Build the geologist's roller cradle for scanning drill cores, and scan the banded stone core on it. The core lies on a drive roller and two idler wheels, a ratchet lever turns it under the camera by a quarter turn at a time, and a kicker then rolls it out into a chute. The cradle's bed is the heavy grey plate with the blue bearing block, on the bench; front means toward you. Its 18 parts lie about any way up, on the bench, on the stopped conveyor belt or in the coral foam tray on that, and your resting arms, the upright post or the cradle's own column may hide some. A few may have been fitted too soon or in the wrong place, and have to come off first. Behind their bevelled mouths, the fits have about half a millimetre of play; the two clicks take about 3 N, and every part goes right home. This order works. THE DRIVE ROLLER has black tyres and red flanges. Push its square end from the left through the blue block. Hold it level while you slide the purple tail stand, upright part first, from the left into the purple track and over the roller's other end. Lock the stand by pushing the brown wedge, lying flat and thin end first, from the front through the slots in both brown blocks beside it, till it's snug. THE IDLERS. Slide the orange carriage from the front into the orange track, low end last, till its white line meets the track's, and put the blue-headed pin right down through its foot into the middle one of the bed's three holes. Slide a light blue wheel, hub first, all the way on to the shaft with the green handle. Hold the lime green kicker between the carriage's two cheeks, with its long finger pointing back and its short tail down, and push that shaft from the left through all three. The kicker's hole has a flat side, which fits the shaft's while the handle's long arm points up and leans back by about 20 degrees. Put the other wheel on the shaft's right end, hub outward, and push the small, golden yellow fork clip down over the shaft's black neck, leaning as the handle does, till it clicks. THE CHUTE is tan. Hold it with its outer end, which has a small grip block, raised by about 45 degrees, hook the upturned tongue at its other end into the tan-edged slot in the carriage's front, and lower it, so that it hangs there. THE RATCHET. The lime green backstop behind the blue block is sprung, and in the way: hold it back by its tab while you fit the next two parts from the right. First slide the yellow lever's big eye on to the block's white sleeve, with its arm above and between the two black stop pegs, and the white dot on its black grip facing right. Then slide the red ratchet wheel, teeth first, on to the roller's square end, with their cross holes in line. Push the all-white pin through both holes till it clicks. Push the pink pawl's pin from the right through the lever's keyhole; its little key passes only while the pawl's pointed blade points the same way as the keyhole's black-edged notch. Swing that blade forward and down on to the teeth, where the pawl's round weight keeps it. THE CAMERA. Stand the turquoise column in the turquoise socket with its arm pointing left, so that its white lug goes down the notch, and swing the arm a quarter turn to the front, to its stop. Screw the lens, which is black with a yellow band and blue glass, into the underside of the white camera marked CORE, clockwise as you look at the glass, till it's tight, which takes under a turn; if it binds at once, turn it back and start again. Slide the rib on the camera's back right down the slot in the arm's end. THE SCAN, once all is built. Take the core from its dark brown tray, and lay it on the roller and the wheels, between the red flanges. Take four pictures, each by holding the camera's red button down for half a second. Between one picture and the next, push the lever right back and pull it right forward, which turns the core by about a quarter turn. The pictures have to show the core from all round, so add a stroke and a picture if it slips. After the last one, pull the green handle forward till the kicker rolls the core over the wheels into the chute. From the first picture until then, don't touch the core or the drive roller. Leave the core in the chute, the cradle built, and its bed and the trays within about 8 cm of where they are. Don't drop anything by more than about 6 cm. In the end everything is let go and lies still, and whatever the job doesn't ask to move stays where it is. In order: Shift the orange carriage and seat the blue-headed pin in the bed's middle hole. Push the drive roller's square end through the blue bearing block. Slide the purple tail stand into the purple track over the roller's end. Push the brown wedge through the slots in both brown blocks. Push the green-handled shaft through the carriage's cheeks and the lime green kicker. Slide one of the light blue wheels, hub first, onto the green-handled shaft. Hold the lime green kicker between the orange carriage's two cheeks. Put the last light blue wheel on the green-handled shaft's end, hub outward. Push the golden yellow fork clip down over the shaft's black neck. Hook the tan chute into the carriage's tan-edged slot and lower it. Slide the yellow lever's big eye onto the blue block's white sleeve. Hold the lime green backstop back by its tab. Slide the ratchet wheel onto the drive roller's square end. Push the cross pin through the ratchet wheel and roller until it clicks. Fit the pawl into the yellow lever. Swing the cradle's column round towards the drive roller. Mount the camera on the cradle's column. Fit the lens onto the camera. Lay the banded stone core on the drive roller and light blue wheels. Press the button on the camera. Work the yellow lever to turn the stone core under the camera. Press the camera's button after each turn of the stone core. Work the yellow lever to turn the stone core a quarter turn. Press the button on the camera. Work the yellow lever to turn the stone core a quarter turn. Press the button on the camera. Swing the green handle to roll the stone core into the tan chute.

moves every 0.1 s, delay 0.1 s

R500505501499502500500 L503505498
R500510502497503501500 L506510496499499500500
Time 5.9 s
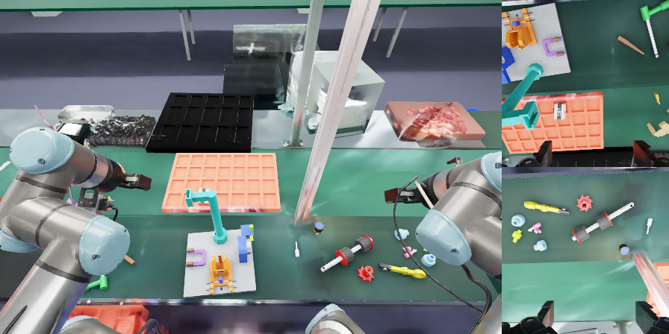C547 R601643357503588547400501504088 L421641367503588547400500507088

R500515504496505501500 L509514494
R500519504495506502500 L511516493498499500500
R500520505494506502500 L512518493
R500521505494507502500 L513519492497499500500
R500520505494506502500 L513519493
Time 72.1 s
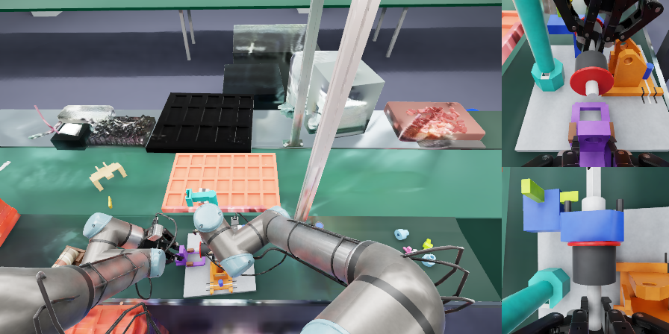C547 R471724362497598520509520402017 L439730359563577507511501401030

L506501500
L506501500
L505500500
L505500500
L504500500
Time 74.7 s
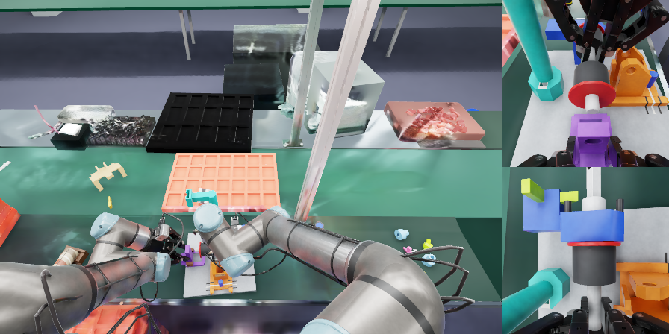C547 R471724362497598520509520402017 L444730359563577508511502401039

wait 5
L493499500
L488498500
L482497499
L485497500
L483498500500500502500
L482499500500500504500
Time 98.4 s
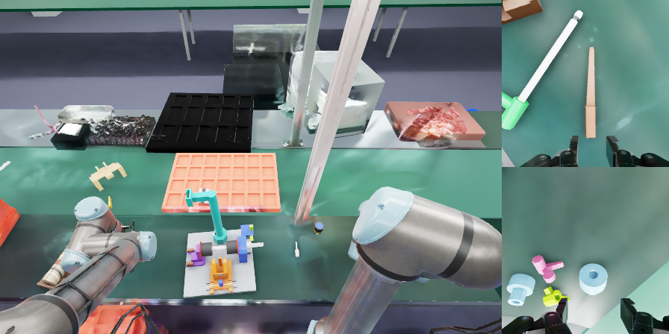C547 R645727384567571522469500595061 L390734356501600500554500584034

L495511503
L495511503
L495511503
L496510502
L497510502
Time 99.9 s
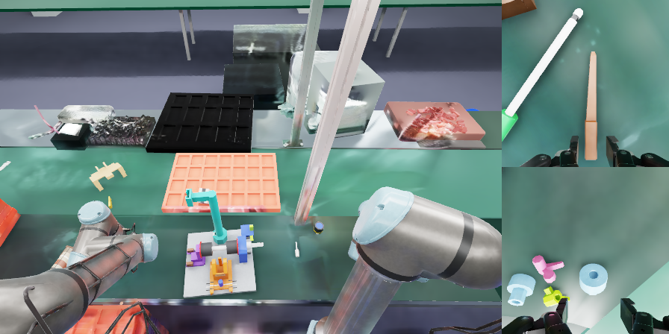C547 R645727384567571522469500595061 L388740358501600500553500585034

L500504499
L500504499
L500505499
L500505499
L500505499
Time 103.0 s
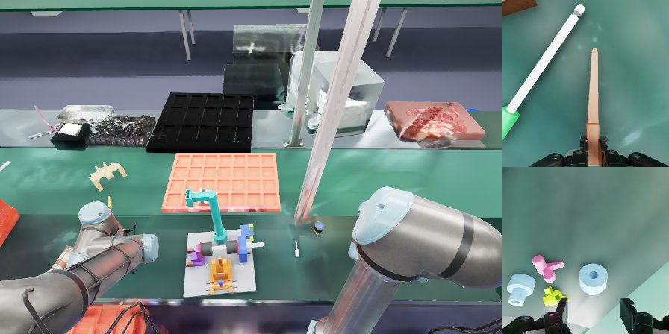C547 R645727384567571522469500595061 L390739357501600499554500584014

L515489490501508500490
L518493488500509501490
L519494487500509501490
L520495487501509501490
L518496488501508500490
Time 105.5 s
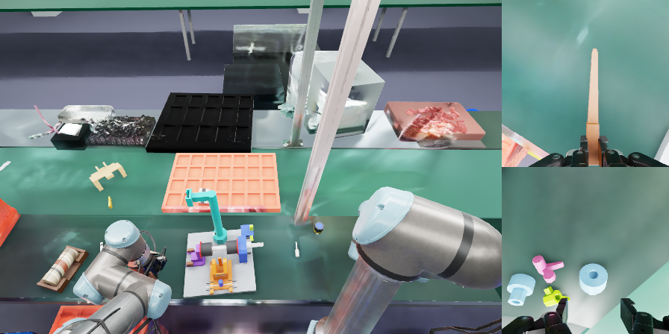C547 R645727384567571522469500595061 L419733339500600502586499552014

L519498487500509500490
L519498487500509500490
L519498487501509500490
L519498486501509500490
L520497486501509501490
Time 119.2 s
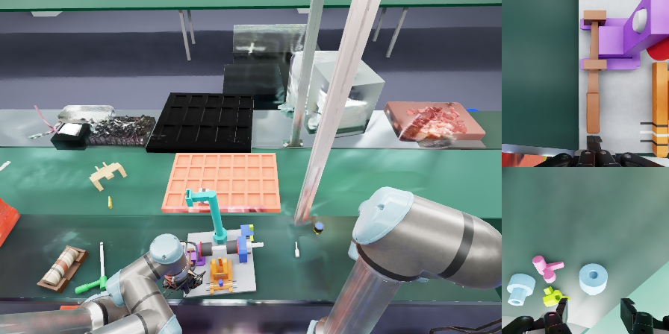C547 R645727384567571522469500595061 L447738331500600500600500510001

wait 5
L500500501
L500500503
L500500504
L500499505
L501499506
L500499507
L500499507
L500499508
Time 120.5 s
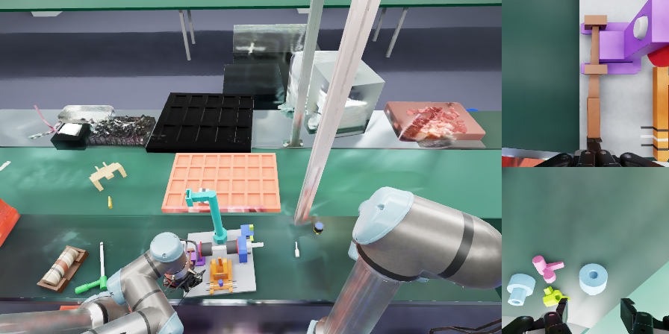C547 R645727384567571522469500595061 L446738332500600500600500510001

L500499506
L501500506
L501500506
L501500505
L500500505
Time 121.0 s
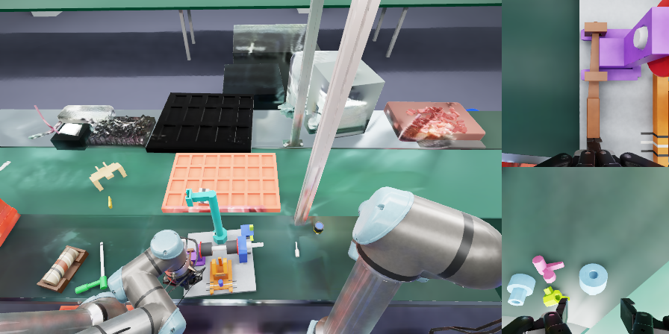C547 R645727384567571522469500595061 L446738334500600500600500510001

L500499505
L500499505
L500499504
L501499504
L501500504
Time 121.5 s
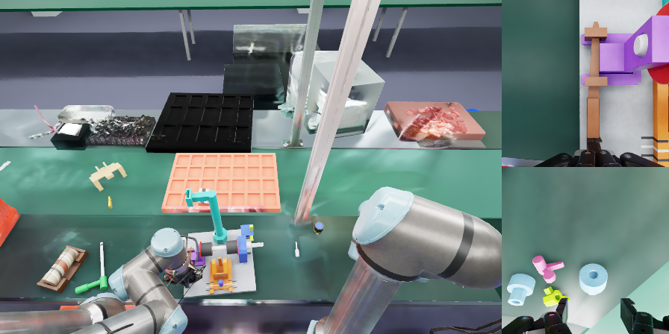C547 R645727384567571522469500595061 L446738335500600500600500510001

L501500505
L500500505
L500499505
L500499504
L500499505
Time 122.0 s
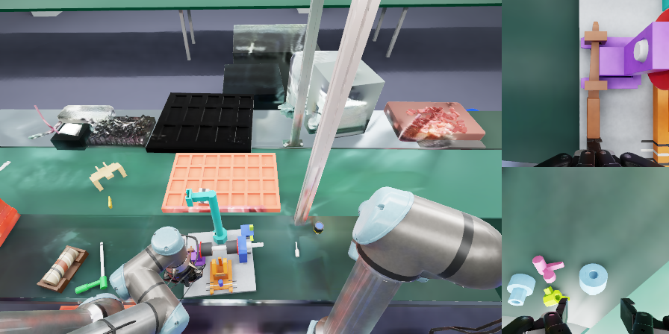C547 R645727384567571522469500595061 L446738336500600499600500510001

L500499505
L500499505
L500499504
L500499504
L500499504
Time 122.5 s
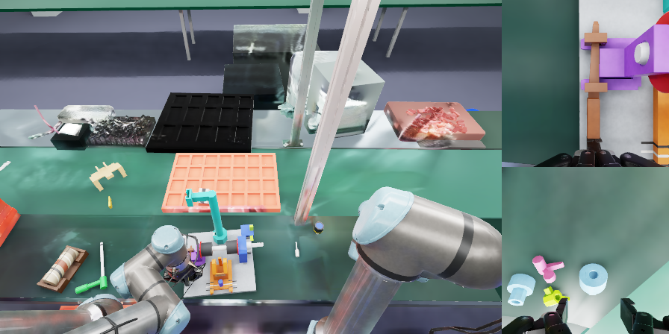C547 R645727384567571522469500595061 L446738337500600499600500510001

L500499503
L501499503
L501499503
L501499503
L500499503
L500499503
L500499503
L500499503
L500499503
L500493501
L499487499
L498482497
L498478496
L498481495
L493484496500496499500
L488487497501493498500
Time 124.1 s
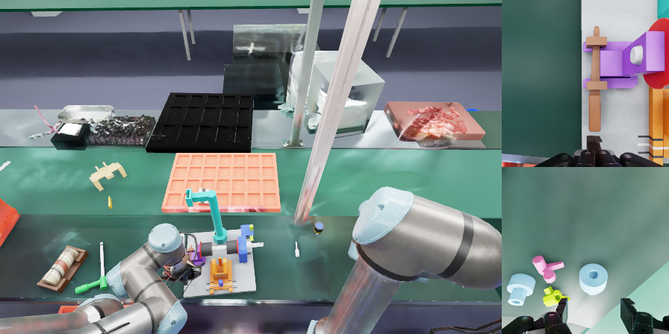C547 R645727384567571522469500595061 L445732336500600500599500510001

L484490497501490496500
L480491498501488496500
L480493497501488496500
L479495498501488495500
L478496499501487495500
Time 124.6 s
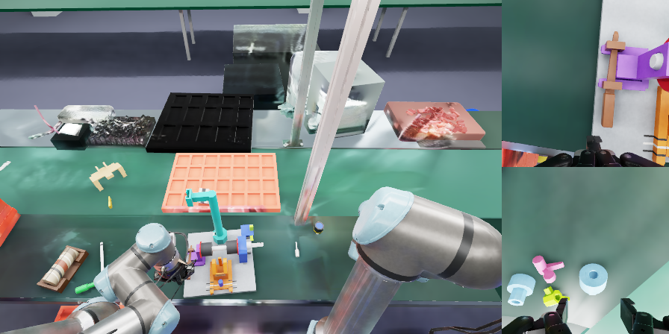C547 R645727384567571522469500595061 L440730335504600501598496520001

L477498499501487495500
L477498500501486495500
L479499500501487495500
L479499500501487495540
L478499500501487495540
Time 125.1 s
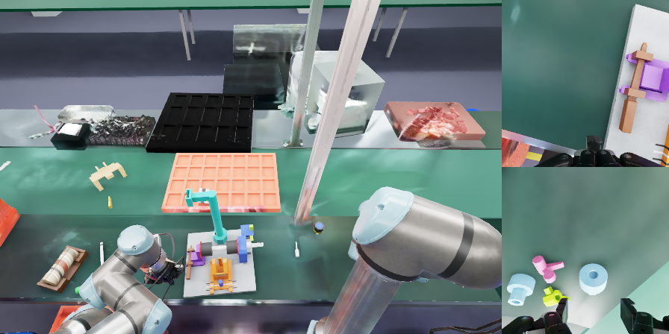C547 R645727384567571522469500595061 L433729334509600503593490535001

L477499500501487494540
L477499500501487494540
L479500500500488495525
L479500500500488495510
L478500500500487495500
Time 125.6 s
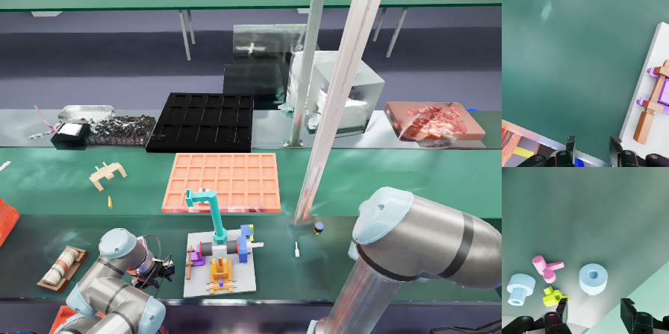C547 R645727384567571522469500595061 L427729334513599506588486546041

L477500499500487494500
L477500499500486494500
L479500500500488494500
L479500500499488494500
L478499500499488494500
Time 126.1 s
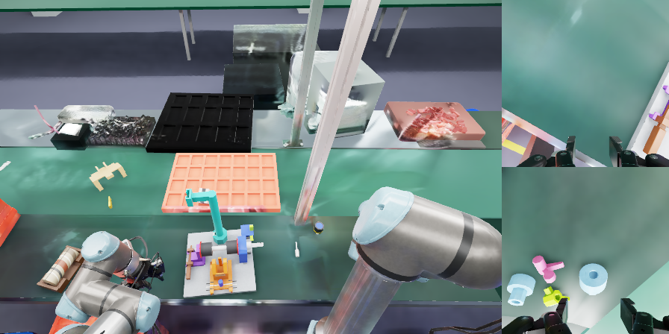C547 R645727384567571522469500595061 L419729334519598508579480558041

L478499500499487494500
L477498501499487494500
L479499501499488494500
L479499501499488494500
L478499501499488494500
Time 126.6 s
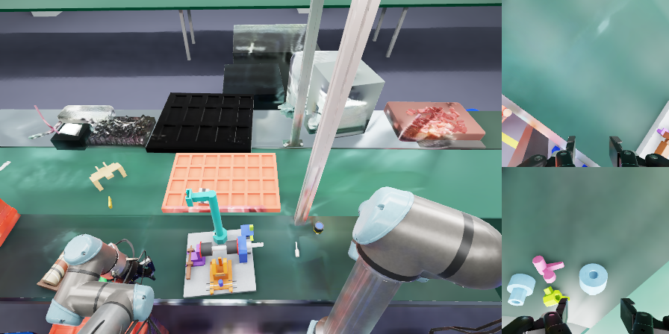C547 R645727384567571522469500595061 L413729334524597510570476568041

L477499501499487494500
L477499501499487494500
L479499501499488494500
L479499501499488494500
L478499501498488494500
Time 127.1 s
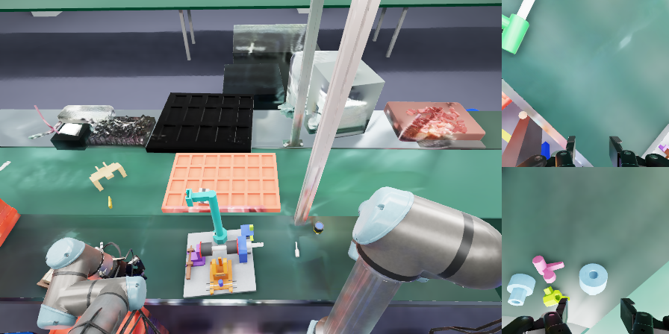C547 R645727384567571522469500595061 L406729333528595512558473577041

L477499501498487494500
L476499501498487493500
L479499500498488494500
L479498500498488494500
L478498500498488494500
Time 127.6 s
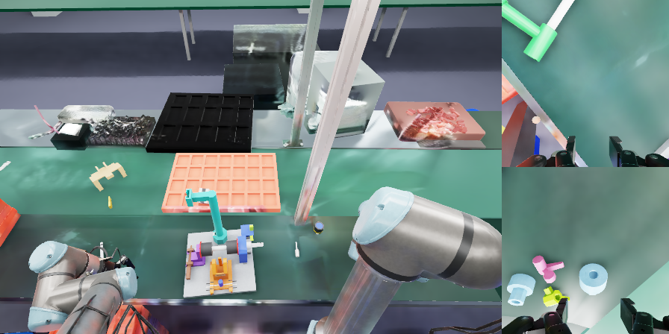C547 R645727384567571522469500595061 L400729333532594514547471583041

L477499500497488493500
L476499501497487493500
L479499501497489493500
L479499501497489493500
L478499500497489493500
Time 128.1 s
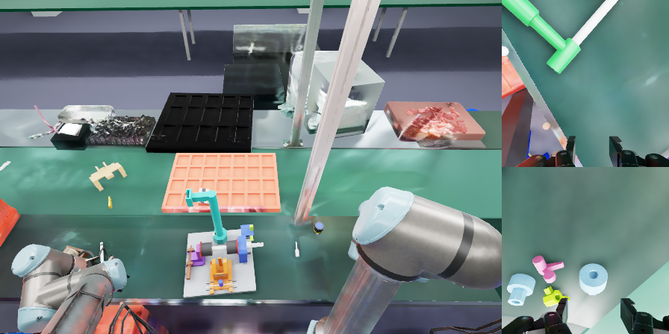C547 R645727384567571522469500595061 L393729333537592516535471589041

L477499500497488493500
L476499500497487493500
L479499500497489494500
L479499501497489493500
L478499501496488493500
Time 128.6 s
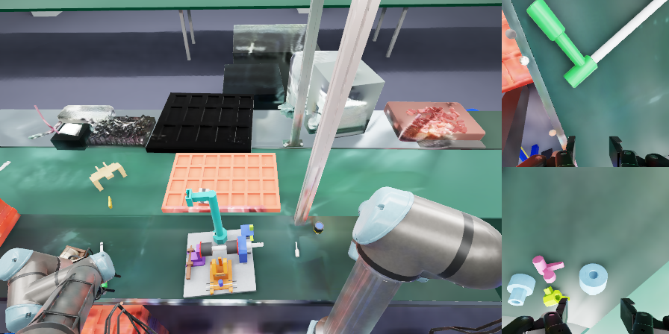C547 R645727384567571522469500595061 L387729333541589518522472593041

L477499501496488493500
L476499500496488492500
L479499500496489493500
L479499500496489493500
L478499500496489493500
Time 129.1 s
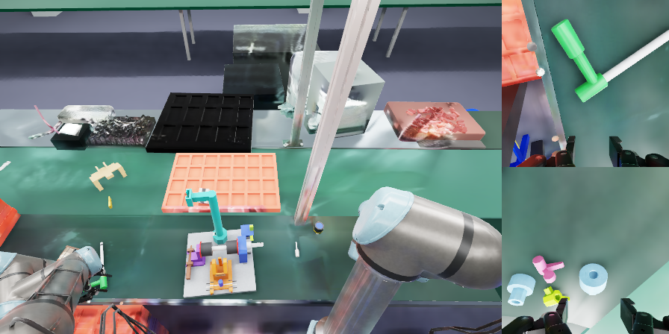C547 R645727384567571522469500595061 L380728332546587519508474596041

L477499501495488493500
L476499501495488492500
L479499501496489493500
L478499500495489493500
L478499500495489493500
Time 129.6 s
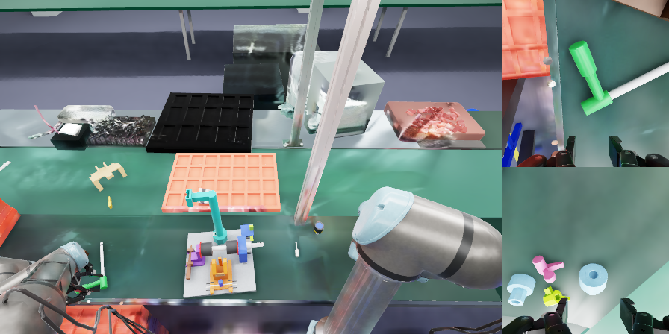C547 R645727384567571522469500595061 L374728332550584521495478597041

L477499500495489492500
L476499500495489492500
L479499501495490493500
L479499501495490493500
L480499501495490493500
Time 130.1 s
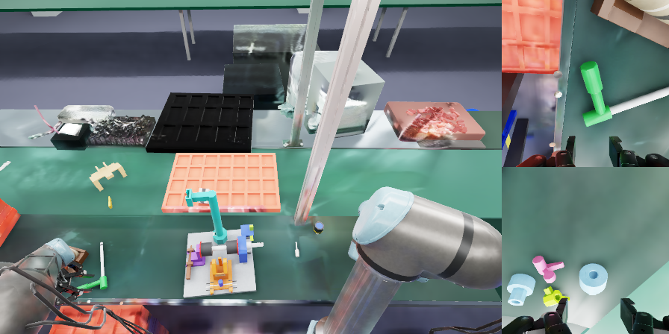C547 R645727384567571522469500595061 L367728332554581523483484597041

L480499500495491493500
L481499500496491493500
L482499500496492494500
L484500500496492494500
L487500500497494495500
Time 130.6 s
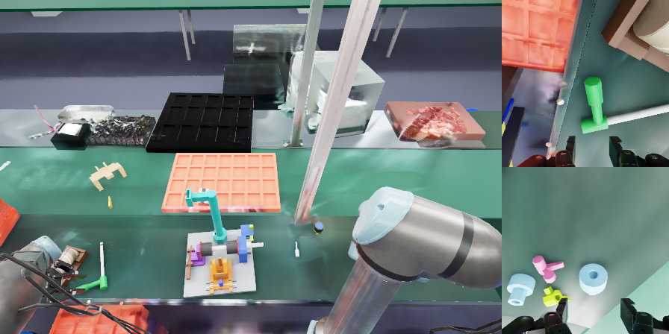C547 R645727384567571522469500595061 L361728332557578525472490596041

L488500501497494496500
L489499501497495496500
L490499501497495496500
L490499500497496497500
L491499500497496497500
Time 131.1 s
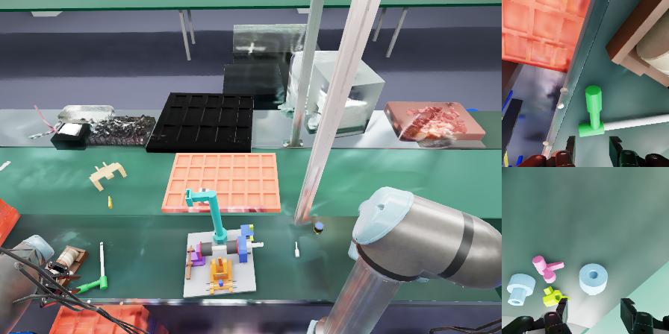C547 R645727384567571522469500595061 L358728332559577525467494594041

L492500500498496497500
L492500500498497497500
L493500501498497497500
L494500501498497498500
L495499501499497498500
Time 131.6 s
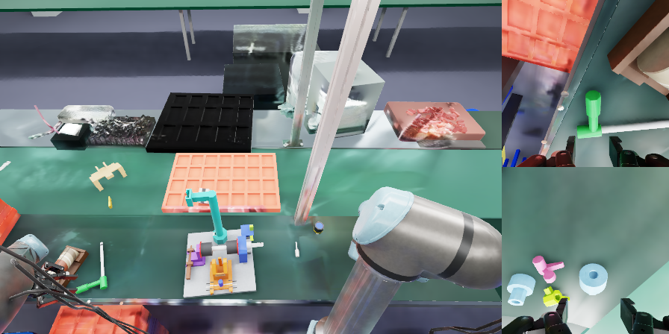C547 R645727384567571522469500595061 L355728332560575526464497593041

L495499500499498498500
L495499500
L495499500499498498500
L496500500
L496500501499498499500
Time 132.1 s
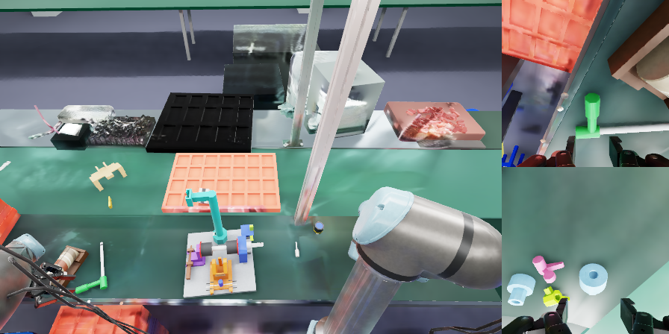C547 R645727384567571522469500595061 L354728331561575526462499593041

L496500501499498499500
L496500501498498499500
L496499500498498498500
L496499500499498498500
L496500500
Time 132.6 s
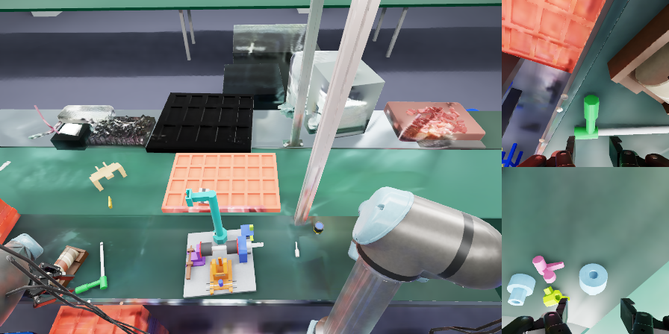C547 R645727384567571522469500595061 L353728332562574526460500592041

L497500500
L498500501
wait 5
L500506500499500500500
L499512500
L499512500
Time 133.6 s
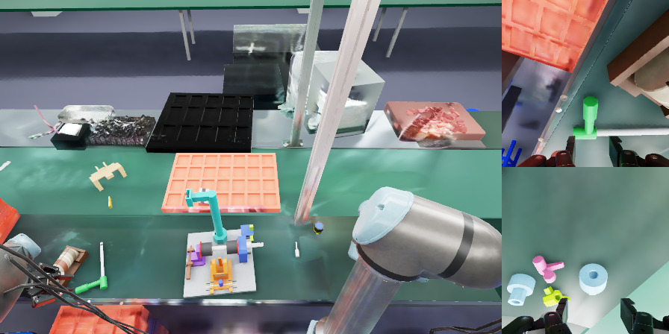C547 R645727384567571522469500595061 L352729332562574527459501591041

L500515500
L500517500
L501516500499500500500
L502516500
L503515501
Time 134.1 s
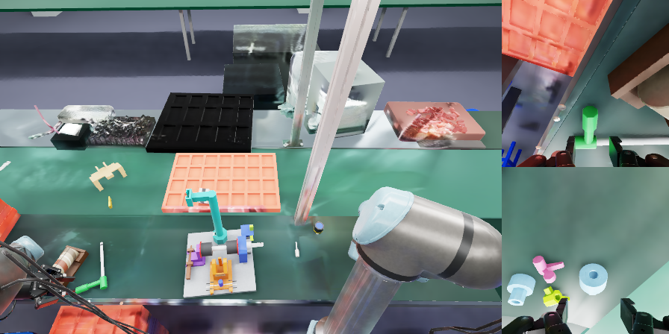C547 R645727384567571522469500595061 L352733332562574526459502591041

L504514501
L505513501
L506511501
L507510502
L506508502
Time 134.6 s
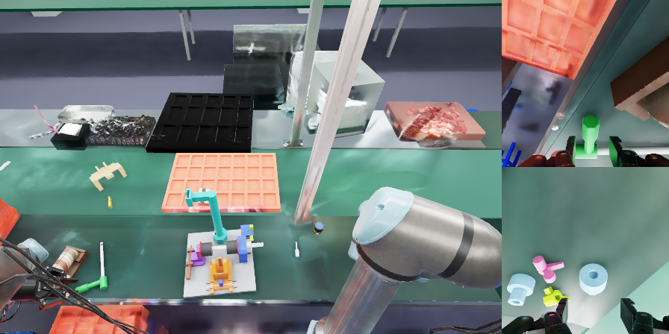C547 R645727384567571522469500595061 L353737332562574526459502591041

L506507502
L505506502
L505506501
L505506501
L505505501
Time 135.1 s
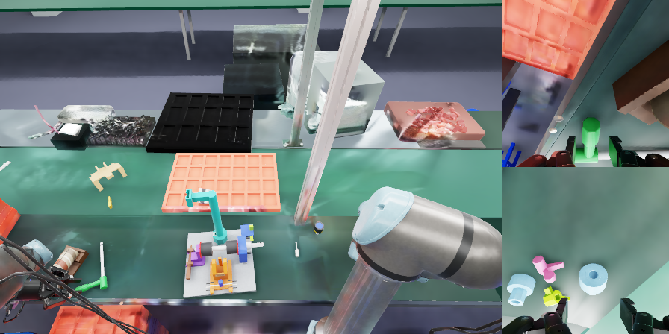C547 R645727384567571522469500595061 L354738333562574526459502591041

L505505501
L504504501
L504504501
L504504501
L504504501
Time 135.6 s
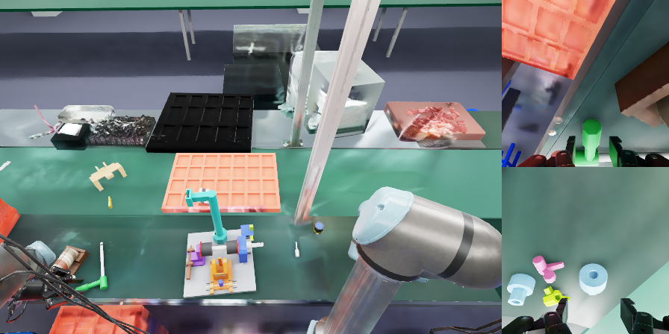C547 R645727384567571522469500595061 L355739333562574526459502591041

L503504501
L503503501
L503503501
L503503501
L503503501
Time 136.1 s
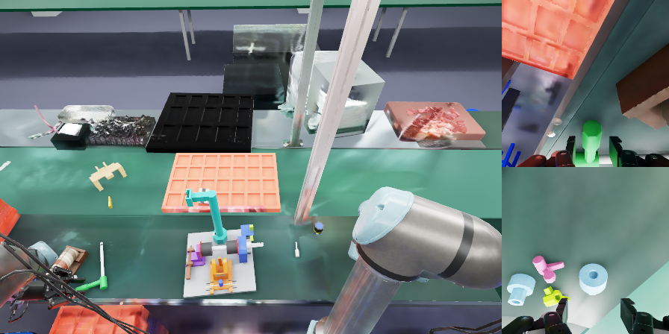C547 R645727384567571522469500595061 L356740334562574526459502591041

L503503501
L503503501
L503503500
L503503500
L502502500
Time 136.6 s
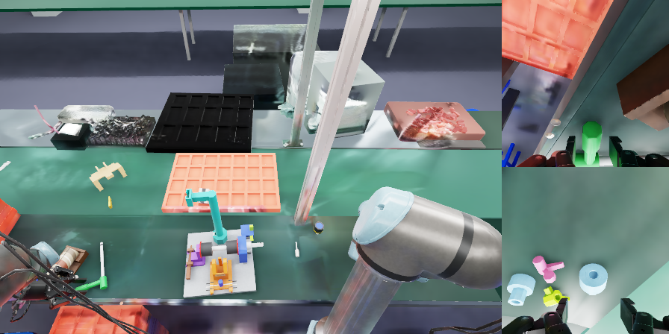C547 R645727384567571522469500595061 L357741334562574526459502591041

L502501500499500501460
L501501500499500501460
L501501500499500501460
hold
L500499500500500500475
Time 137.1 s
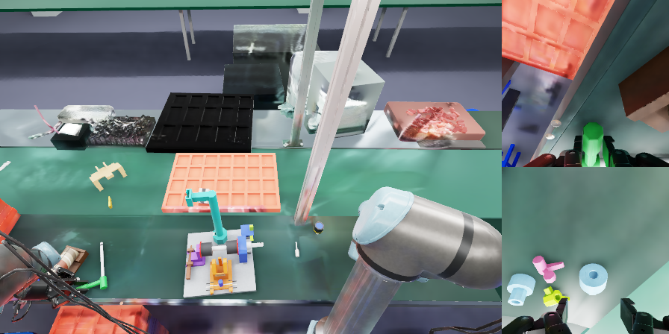C547 R645727384567571522469500595061 L357742334562574525459503591020

L500499500500500500480
L500499500500500500480
L500499500500500500480
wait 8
R501506501
R502511501
R502513501
R503516501
R503516501501500499500
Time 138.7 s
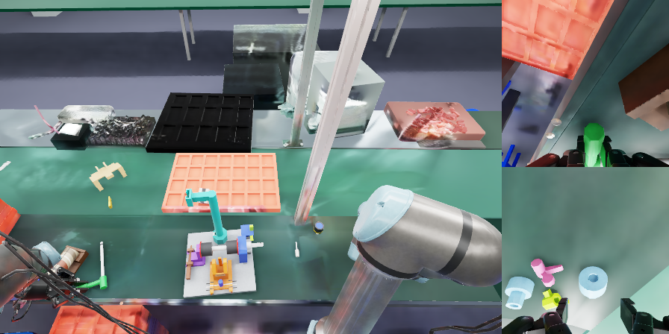C547 R646729384567571522469500595061 L357741334562575525459503591020

R503517501
R503513501
R503513501
R503512500
R503512500
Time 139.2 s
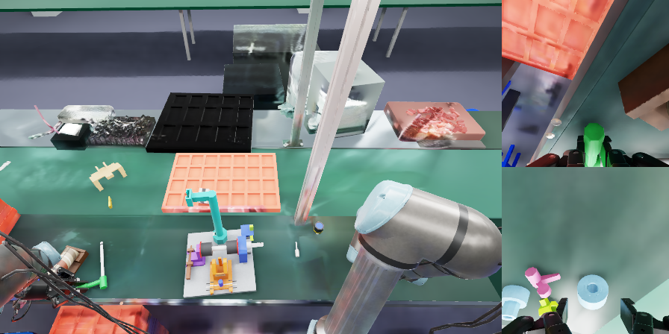C547 R646734384567571522469499595061 L357741334562575525459503591020

R503512501
R504511501
R505509501
R505508501
R505507501
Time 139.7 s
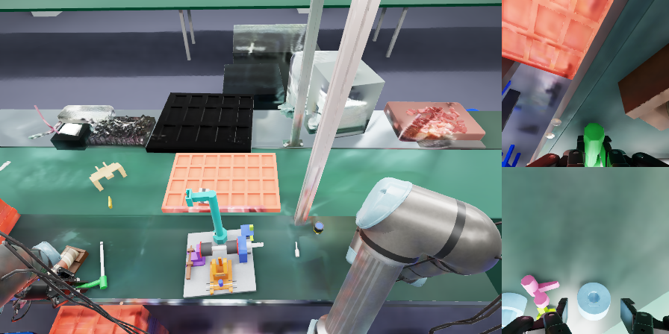C547 R647737385567571522469499595061 L357741334562575525459503591020

R505507501
R505506501
R504505502
R504504502
R504504501
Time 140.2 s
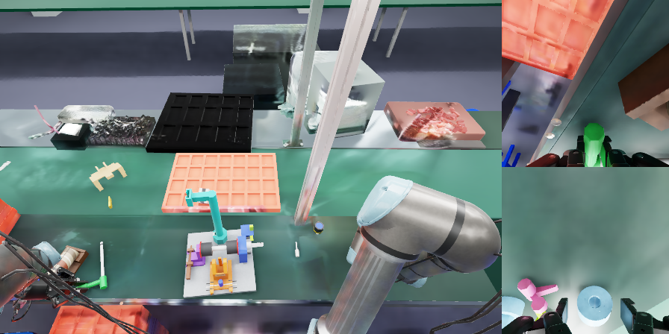C547 R648738385567571522469499595061 L357741334562575525459503591020

R504504501
R504503501
R503503501
R503503501
R503503501
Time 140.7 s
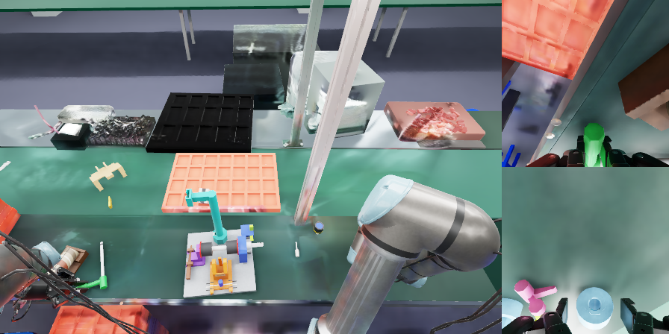C547 R649740385567571522469499595061 L357741334562575525459503591020

R503503501
R503503501
R503503501
R504503501
R504503501
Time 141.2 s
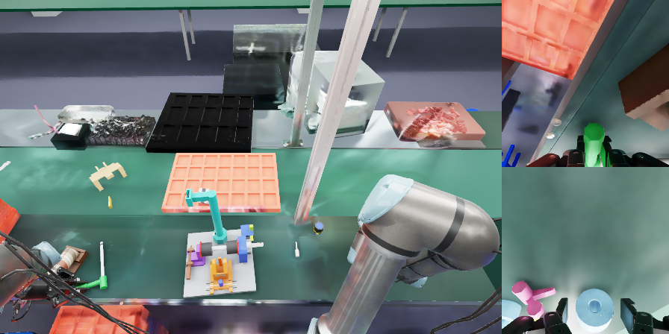C547 R650740386567571522469499595061 L357741334562575525459503591020

R503502500
R502501500
R501501500500500500460
R501500500500500500460
R501500500500500500460
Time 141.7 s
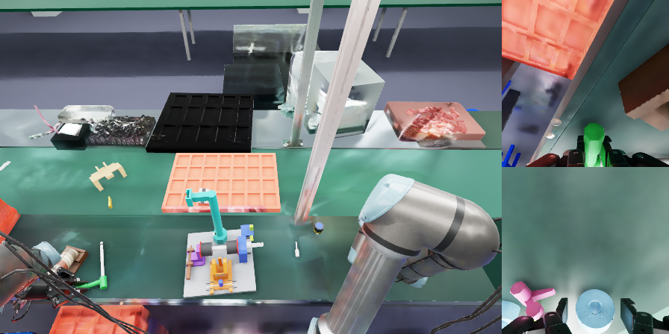C547 R651741386567571522469499595053 L357741334562575525459503591020

hold
R501500500500500500460
R500500500500500500460
R500500500500500500460
R500500500500500500460
